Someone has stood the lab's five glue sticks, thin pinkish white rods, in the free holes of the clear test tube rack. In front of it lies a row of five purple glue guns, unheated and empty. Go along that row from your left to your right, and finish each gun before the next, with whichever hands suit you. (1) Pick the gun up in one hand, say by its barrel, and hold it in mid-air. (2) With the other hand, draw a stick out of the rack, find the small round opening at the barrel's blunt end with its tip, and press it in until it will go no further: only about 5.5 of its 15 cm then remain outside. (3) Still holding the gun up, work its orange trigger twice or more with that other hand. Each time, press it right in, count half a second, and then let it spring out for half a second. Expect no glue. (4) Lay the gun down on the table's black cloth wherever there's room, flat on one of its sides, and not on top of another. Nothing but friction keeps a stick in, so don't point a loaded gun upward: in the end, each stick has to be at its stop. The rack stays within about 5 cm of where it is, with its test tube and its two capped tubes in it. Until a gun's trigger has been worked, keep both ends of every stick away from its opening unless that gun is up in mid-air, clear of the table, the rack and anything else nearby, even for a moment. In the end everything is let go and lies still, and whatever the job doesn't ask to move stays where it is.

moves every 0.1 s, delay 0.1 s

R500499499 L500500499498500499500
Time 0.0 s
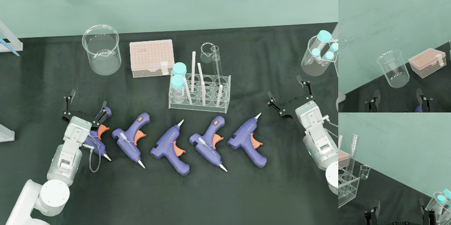C564 R571740387465510593586465536071e619715252 L454740379520510597594527477072e425713239

R499498499499499500500 L501500498496500498500
R499496497497499500500 L501500496492500495500
R500494496497498500500 L502501494488501493500
R498491493496497500500 L502500493486500493495
R499490492494497499500 L502499492485499492495
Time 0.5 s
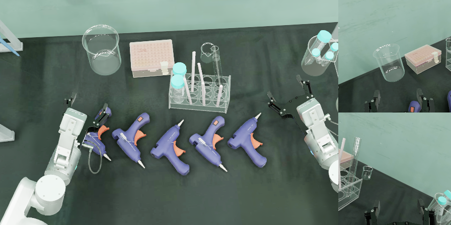C564 R570738385463515592585467540071e621713252 L455741377522526594596514474070e423712238

R497486491494496499493 L504498491484498491494
R497484490493495500493 L503498492484497492500
R496483489492495500493 L503497492484496493500
R497482489492495499500 L503496493484496493500
R496482489492495499495 L504495494485495493495
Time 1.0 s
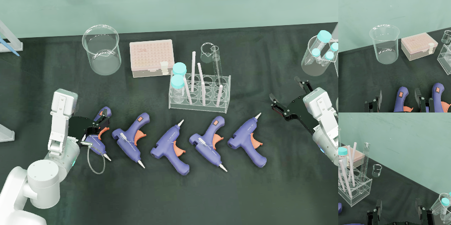C564 R568731380455528585581473552062e628708251 L456743372522551583597492479065e424712239

R497480490492495499500 L503496495485494493495
R497479490493495499495 L505496495485493493495
R497479490493496499500 L504495495485492494500
R496480489492496499495 L505495495485492494500
R496479490492495499500 L504495495486491495500e530509522
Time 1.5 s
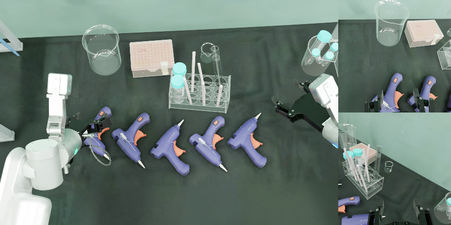C564 R566723373449542575576481562055e633701252 L457744367518572567598478497059e432715247

R497479491493495499494 L505496495486490496494e511499523
R497479491493496499500 L504498494485490497494
R497480490492496499495 L502499493485489499494
R497479490492496499500 L503499494485489498500
R497479492493496499495 L506498495486489498500e451461528
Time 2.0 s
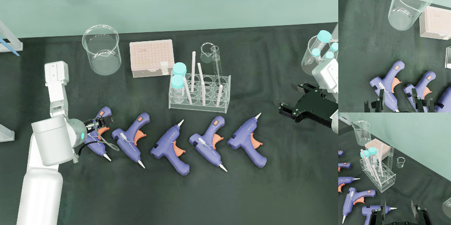C564 R564715367445554563571491570048e636696257 L458744363511587548594475524051e435712258

R496482493494497499500 L503498496488489500500e424439529
R498487495496498499500 L487503494490492506500e443447522
R498490496497498499500 L488501496492493506495
R498492496497498499500 L498499496492493503495
R498492496497498499500 L497498497492493503500e485459522
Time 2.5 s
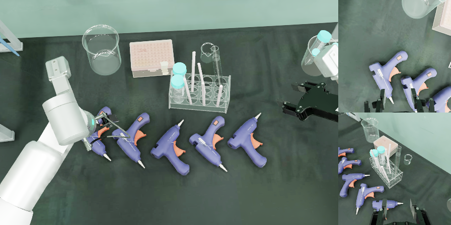C564 R563709364443560556568496574044e637692261 L461744360505594532588480543047e418693270

R500495498 L496498499495495502500
R500495498498499500500e505489504 L496498500496495503500
R499495496496499500500e505487504 L499500496493492502500
R501495499 L498498498495494503500
R500495500 L496497501497496503500
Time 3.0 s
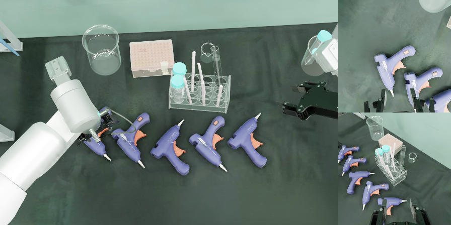C564 R562706362442563551566499575044e638688263 L460744358499597522583488554047e415680277

R500497498498499499500 L499499499497497502500
R500498499
R501498501
Re503496498 L502499500
L502499500
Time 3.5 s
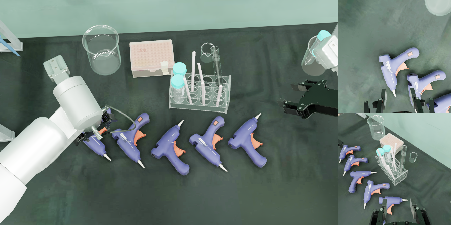C564 R562706362442564550565501576044e638687264 L460744358497598521582490556047e415677279

hold
hold
hold
hold
L499505499500500500500
L499510498
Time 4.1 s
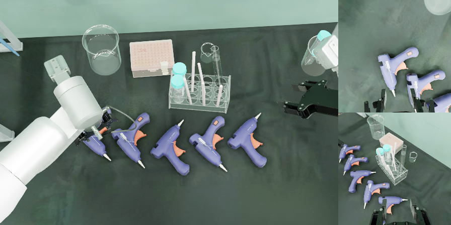C564 R562706362442565550565500576044e638686264 L460744358498598521582490556047e415677279

L497516496
L495517496
L495516496
L495513497
L496511497
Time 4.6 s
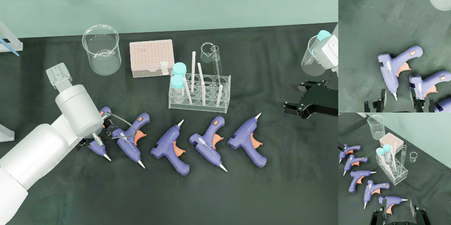C564 R562706362442565550565500576044e638686264 L460751357498598521582489556047e414679278

L496507498
L497507498
L496508499
L496510498
L496508498
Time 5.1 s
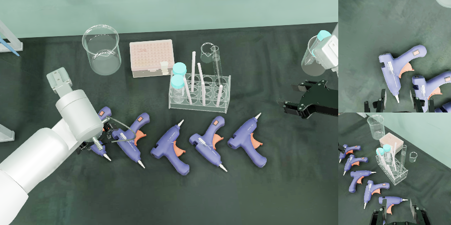C564 R562706362442565550565500576044e638686264 L459754356498598522582489556047e414680277

L497505498
L497503500
L497502500
L498502500
L498502499
L498502499
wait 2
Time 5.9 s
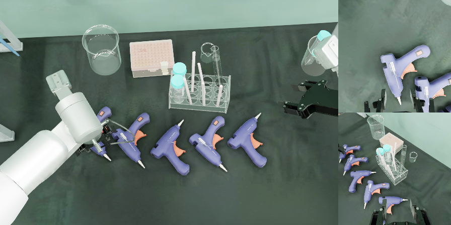C564 R562706362442565550565500576044e638686264 L458755356498598521582490556047e415681277

hold
L499506500
L500512501
L500520500
L501523499
Re504493498 L501518498
Re505492498 L501510499
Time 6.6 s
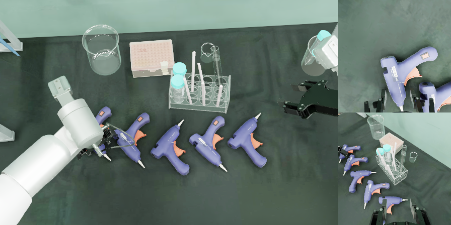C564 R562706362442564550565501576044e639686264 L458763356497598521582490556047e416683277

R502500500 L501504500499499500460e504507499
L501502500499499500460e503506499
L502500500500500500466
L501500499500500500469
L501500499500500500469
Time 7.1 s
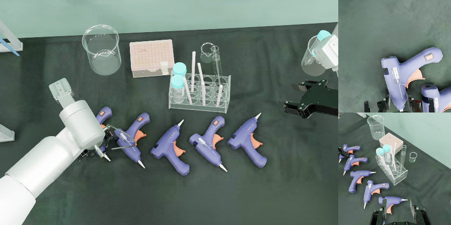C564 R562706362442565550565500576044e639684264 L458764356497598521582491557032e417684277

L501500499500500500469
L501494500
L501488500
L503474501501502499490
L504465502502503498490
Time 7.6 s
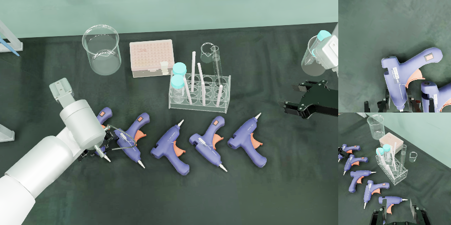C564 R563706362442565550565500576044e640683264 L459760355497598520582491556032e416683276

L509466502504506497490
Re504492498 L514471500504510496490
Re504491498 L521479497505514494490
L523485497507516493490
L523490495508516494490
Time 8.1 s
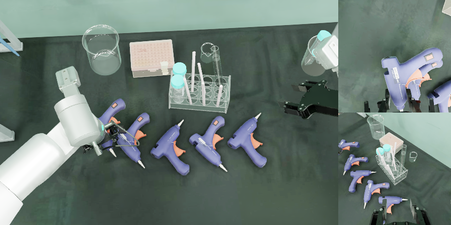C564 R563706362442565550566500576044e640682264 L467748354511596527590479538032e411680273

L523492493508516494490
L524491493508516494490
L523491494508516494490
L524491494509516494490e496507488
Re504492498 L523491493510515495490e496508488
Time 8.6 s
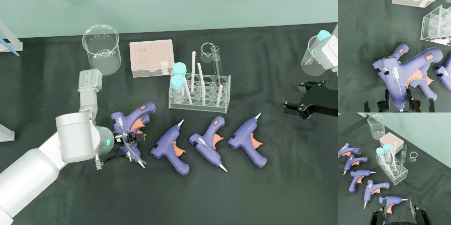C564 R562706362442565550565500576044e641681264 L480744352530589536594466505032e408680268

Re504491498 L525492492510515495490
L524492493510515495490
L524492493511515495490
L523492493512514495490
L524492492512514496490
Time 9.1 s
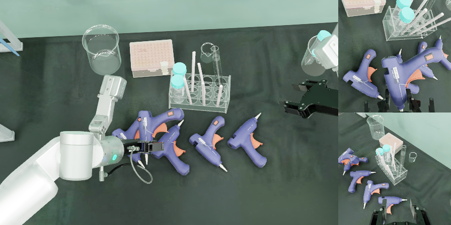C564 R563706362442565550565500576044e641680264 L493739349548577542588461472032e406682263

L524492492512513496490
R498501502501500500495 L525492492513513495490
R495503504501499499495 L524492492513513496490
R488506506501497498495 L524493492513512496490
R482508508501496498500e493500515 L525491493514511496490
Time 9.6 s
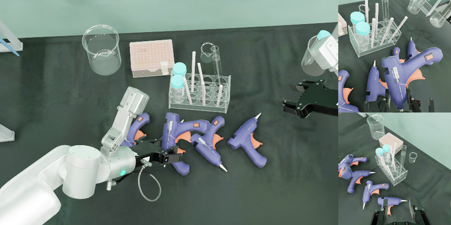C564 R561707363443565550564498577039e639680266 L505735346564562546575466443032e405683261

R475511512502494498500e488502521 L525492492514511496490
R472512515503493497500 L526492492515511496490
R468513515502492497494 L525493492515510496490
R468513515502492496494 L523493492514509496490
R478507511502495498500 L515496495509506498490
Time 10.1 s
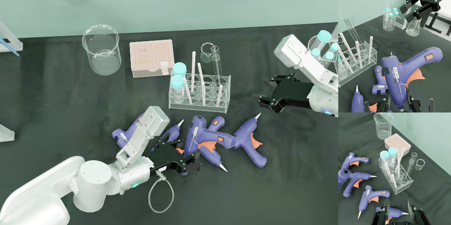C564 R547714370441567546554491583033e633682276 L518730342576544548560480423032e406685261

R481506509502496499500 L513497496508505498490
R483508510502496498500 L515494497510505497490
R481508508501495498500 L515496496509505498490
R487504506501497498500 L510497498506503499490
R490503505501498499494 L508497498506503498490e504507499
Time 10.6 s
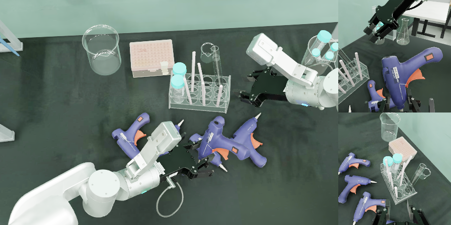C564 R539717374440567544548487587032e626683283 L524729340581535547554490416032e408687262

R491504504501498499494 L509496498506503498490e504508498
R491505503500497499500 L508497498505502498490
R492503503 L507496499505502498490
R493502504501498499500 L506498499505502499490
R495501502 L504499500
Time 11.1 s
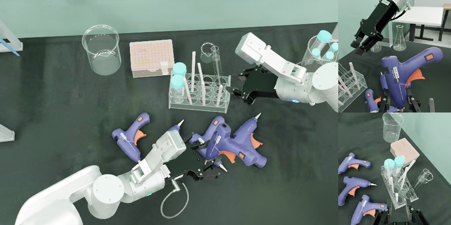C564 R536719376440568542545485588027e623683286 L527727340584528547550498413032e410690262

R495502502 L505498500502501499490
R495503503 L506497499504501499490
R495502502500499500500 L505498499503501499490
R497501501 L502499499
R499500500
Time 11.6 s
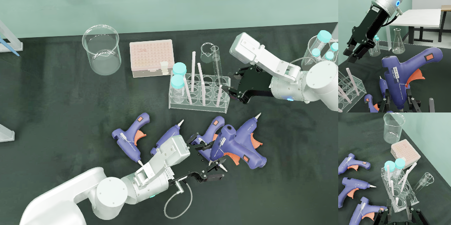C564 R534720377439568542544485588027e621683287 L529727339584526547548500413032e411691262

hold
hold
R497505501
R496510503
R493520506
R491528508
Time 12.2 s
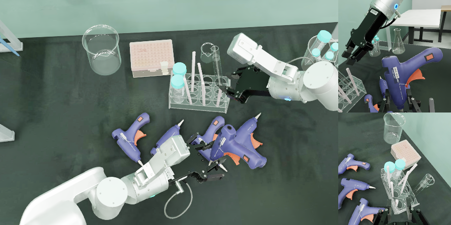C564 R532723379439567542544484588027e620684288 L529727339584526547548500413032e411691262

R492528506
R495524504
R498517502
R499512501
R500506500500500500473
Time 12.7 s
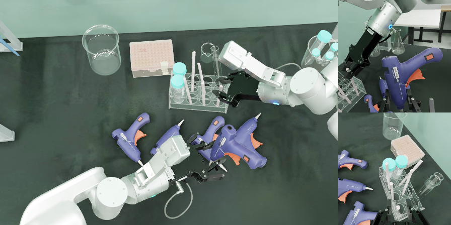C564 R530732381439567542544485589027e616687289 L529726339585526547548500412032e411691262

R500503500500500500473
R500502499500500500486
R500502499500500500495
R500502499500500500495
R500501500500500500495
R501498501
R501495501
R501483502
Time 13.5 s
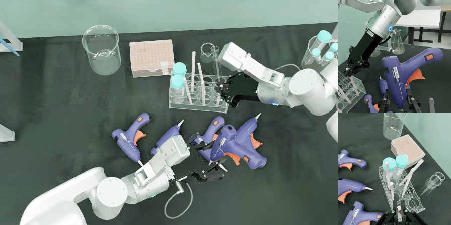C564 R530733381439567542544485589006e616687289 L529726339585526547548500412032e411691262

R501472504
R500457504
R500449503
R500444501500499500495
R500444499498499500495
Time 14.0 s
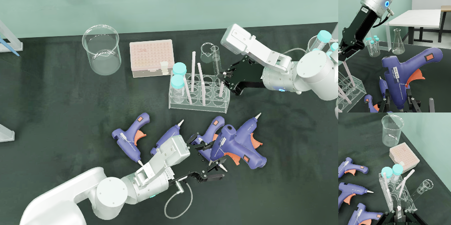C564 R530715381439569540543486589006e617680292 L529726339585526547548500412032e411691262

R499447493494499500495
R499451487491499500495
R498455482488499499495
R498459479485499498495
R497459478484498497495
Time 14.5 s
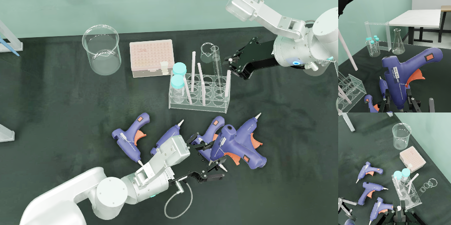C564 R530693372440577523541505591006e615665297 L529726339585526547548500412032e411691262

R498460477484499497495
R498463479485500496495
R498468480486499496495e487449501
R498479487492500497495e492459498
R502489495497501497495
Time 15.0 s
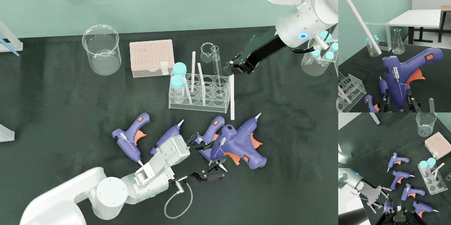C564 R529678361444583500540527588006e609646299 L529726339585526547548500412032e411691262

R501495495497500497495
R498496494497500498495
R498499496
R499503498
R499502498
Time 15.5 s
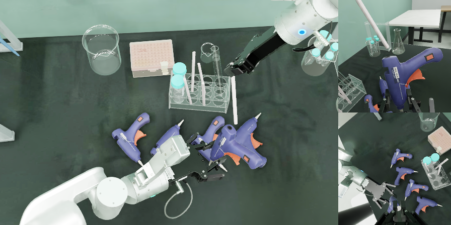C564 R528678359446584497541529587006e608640298 L529726339585526547548500412032e411691262

hold
hold
hold
R499501499
R498503499
R498505499
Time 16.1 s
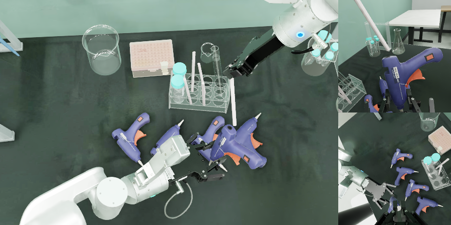C564 R528679358446584497541529587006e609639298 L529726339585526547548500412032e411691262

R498506499
R498507498e501494498
R498506498e502492497
R500503500
R499501501
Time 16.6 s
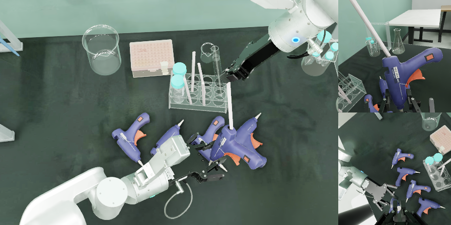C564 R527681357446584497541529586006e609638297 L529727339584526547548500412032e411691262

R499501501501500501495
R499501501501500502495e501491496
R506500499500500510495e518499490
R517498500501502515495
R520499499501503517495
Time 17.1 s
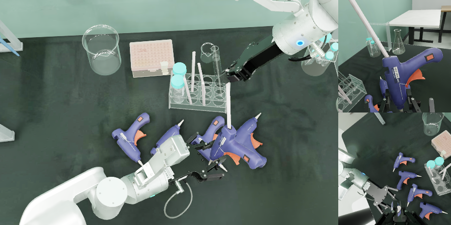C564 R529680358436576499537533587006e614639295 L529726339584526547549501413031e411691262

R517502498501502515495
R514503497501502512495
R509503498500501507495e513503490
R507503499500501505495e509500492
R507501499501501505495
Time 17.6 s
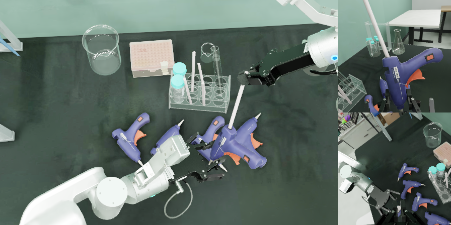C564 R534681357422563501533539586006e626646288 L529726339585526547548501413031e411691262

R508501499502501506495
R507503499501501506495
R507503499501501506495
R507503499501501506495
R504502499500501503495
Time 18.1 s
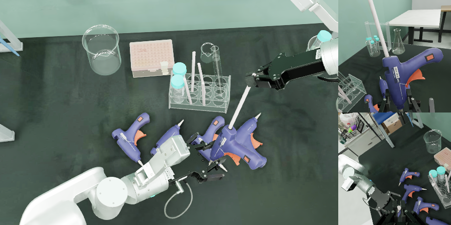C564 R538682356416554504530540587006e630648285 L529726339584526547548500412031e411691262

R502502500
hold
hold
R501503499500500501495
R501506498500501502495
R500513496500501503495
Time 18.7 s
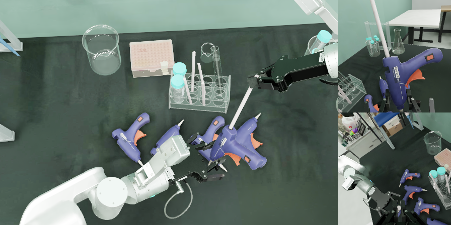C564 R538683356415553504530541586006e632650283 L529726339584526547548500412031e411691262

R499518494501501503495
R495525491
R493528490
R492529490
R492530490
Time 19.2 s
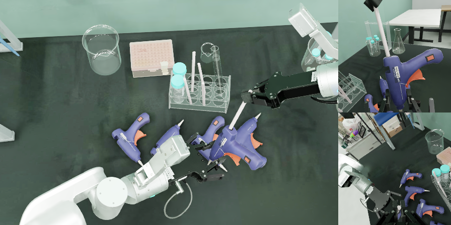C564 R535693352414550506529540587006e634654281 L529727339584526547549500413031e411691262

R494526492
R496522493 L501498500
R497519493 L503494501
R498512497
R499506499
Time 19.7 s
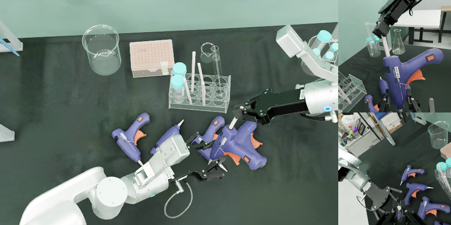C564 R533701349414550505529541586006e634657281 L529726339584526547549501413031e411691262

R500504500
R501503500500501500514
R501502501
R502499501499500500521
R503495501499500500512 L498503501
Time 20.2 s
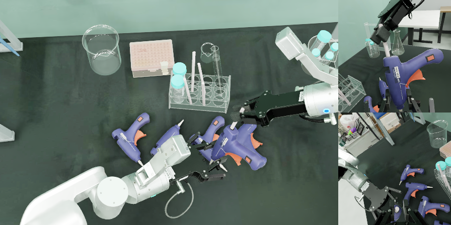C564 R534702349414550506530542586022e635657280 L530726339585525547548500412031e411691263

R511489501500500500524 L498503501
R519483500499500501519 L498502501
R520488497496501503517 L498501500502501501490
R515495493494501505508 L499500500504503500490
R510503489492500505506 L500497499507506499490
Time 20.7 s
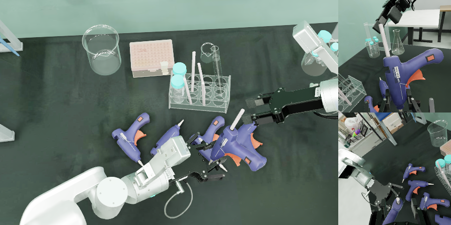C564 R540697347412547503528547584051e637657277 L530726339586524545546503411031e411691263

R507509487490500506500 L501496499510508499490
R506511486489500506500e503512495 L502495499513509499490
R506512485489500506500 L502494499515510498490
R505511485489499506505 L501494499515510497490
R506511486488499505505 L501495499516510497490
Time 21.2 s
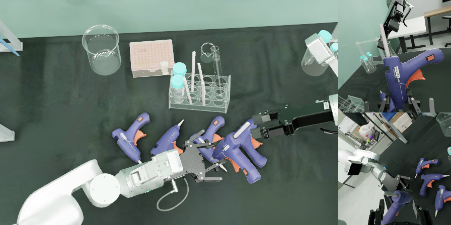C564 R543701340407537493521564574056e639660275 L531722337593511534531524408031e412691265

R506511486488499505506 L502495499516509497490
R506511486489499505500 L502494499516508497490
R506511485489499505505 L502494499516508496490
R506511485488498505500 L502493499516508495490
R505511485488498504500 L502493500516507494490
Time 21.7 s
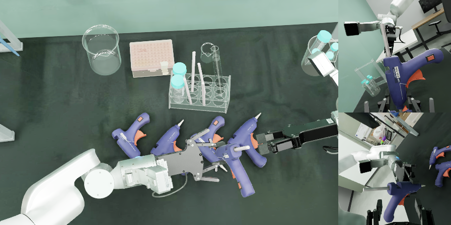C564 R546706332405526484512580559064e639663274 L532719335598497519518550415031e417694268

R504511486488498504500 L502493500516506494490
R504511485489497504505 L502494500515505494490
R505512485489497504505 L502495500513504494490
R501511486489497503505 L501497500509503496490
R497511486490497502500 L501498501505502497490
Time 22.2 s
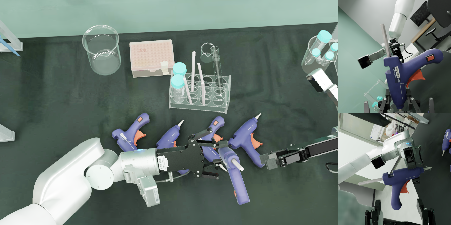C564 R548710325404516475504590543069e638666275 L533716334599484507516569429031e423697272

R485508488494498502500 Le506507497
R479506490497500501500 Le503506496
R480503491
R484501494e498509500
R486501496e498509500
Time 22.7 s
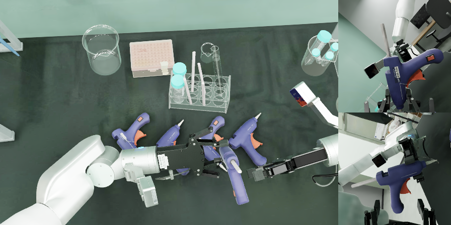C564 R540713320405513473503593538070e637668276 L533716335598483506517570431031e425699272

R488501495
R490501496
R491500497
R492500498
R492500498
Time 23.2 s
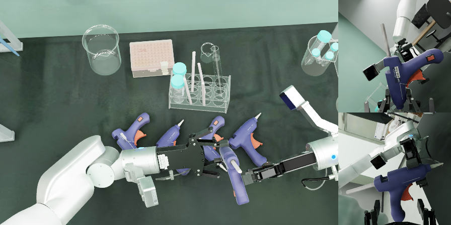C564 R536714319405513473502593537070e636670277 L533716335598483506517570431031e426699272

R492500498
R494499498
R496499499
R498499500
hold
